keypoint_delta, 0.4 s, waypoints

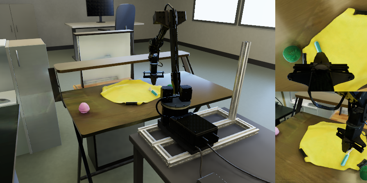R 77 364 986, -1 100 -1, -100 -1 -9, 0. Camera 430, 0 39 92, 100 0 0

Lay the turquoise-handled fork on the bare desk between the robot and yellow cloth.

R504546507524501519475500482
